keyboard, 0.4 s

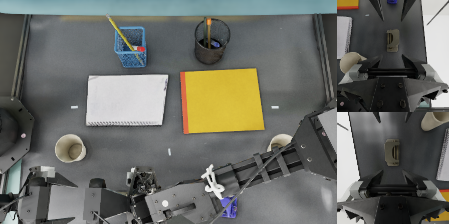R -96 722 -9, -33 94 0, 1 1 100, 64. L -243 723 -7, 67 74 -1, 0 -1 -100, 64. Camera 785, -2 96 28, 100 2 0

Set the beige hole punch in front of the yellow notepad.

R> a10 f21 s1 L> d21 f25
